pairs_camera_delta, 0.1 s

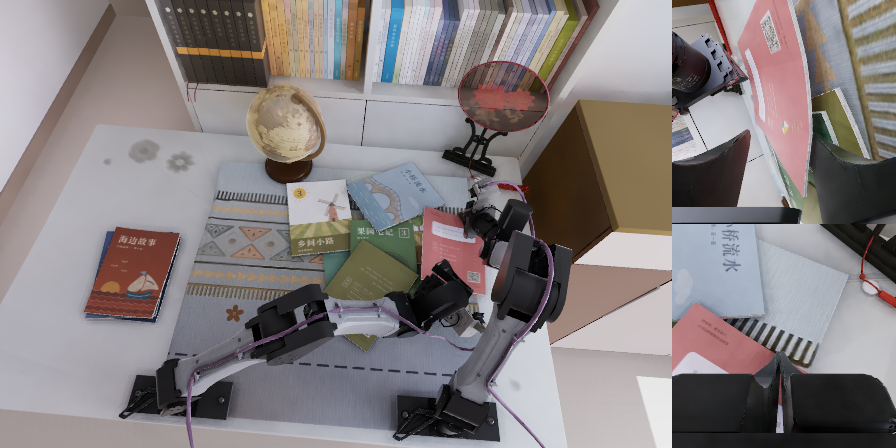R 337 -26 1112, -30 -56 77, 94 -31 14, 0. L 255 118 1006, 58 -29 76, -36 75 56, 56. Camera 966, 2 -50 -87

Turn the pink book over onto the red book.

R: position x=-5 y=+25 z=+16 rotation rx=-3.8 ry=-0.8 rz=+0.8 | L: position x=+2 y=-6 z=-11 rotation rx=+4.3 ry=+4.5 rz=-3.0 grip=-9
